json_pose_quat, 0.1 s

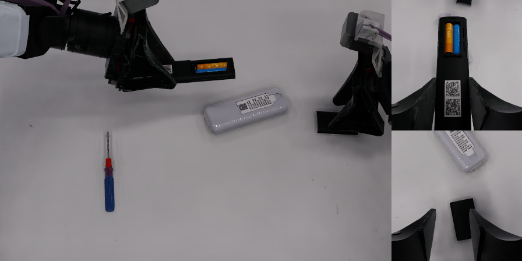R 308 -210 60, 21 80 -56, 96 -28 -4, 46. L 352 38 111, 1 -95 -33, -99 -5 12, 40. Camera -124 7 696, 53 -1 -85, -2 -100 0
{"right": {"position": [0.308, -0.210, 0.060], "rotation": [0.296, -0.712, -0.521, -0.366], "gripper": 0.046}, "left": {"position": [0.352, 0.038, 0.111], "rotation": [0.432, 0.614, -0.535, 0.388], "gripper": 0.040}}

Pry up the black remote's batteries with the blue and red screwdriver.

{"right": {"position": [0.320, -0.179, 0.079], "rotation": [0.253, -0.734, -0.469, -0.422]}, "left": {"position": [0.360, 0.029, 0.139], "rotation": [0.434, 0.567, -0.556, 0.426], "gripper": 0.000}}
